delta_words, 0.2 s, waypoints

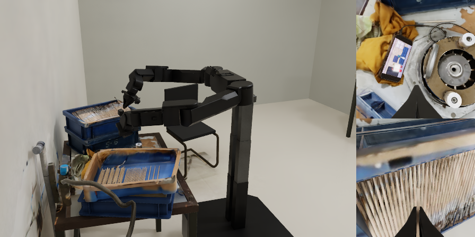R -331 682 2083, -47 88 -6, -71 -42 -56, 3. L -283 720 1705, -31 81 49, 85 0 53, 0. Base. Camera 942, 0 34 94, 100 0 0

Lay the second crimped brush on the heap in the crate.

R left 1 down 5 away 1 tipaway 0 close 3 L right 0 tipaway 0 B500500500
